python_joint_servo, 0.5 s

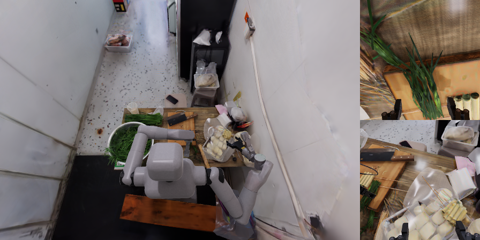R joints -52 32 76 -126 31 44 68, 265 -435 288, 74 33 -58, 41 -91 1, 70. L joints -81 -7 105 -80 23 -5 -71, 356 -141 62, 24 -9 -97, 16 99 -5, 70. Camera -101 -38 1332, 46 -1 -89, -1 -100 1
right.servo_j([-0.899, 0.551, 1.319, -2.196, 0.548, 0.775, 1.180])
right.gripper.move(0.070)
left.servo_j([-1.417, -0.129, 1.840, -1.401, 0.407, -0.081, -1.232])
left.gripper.move(0.070)

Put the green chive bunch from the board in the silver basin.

left.servo_j([-1.382, -0.148, 1.887, -1.356, 0.436, -0.073, -1.177])
left.gripper.move(0.065)
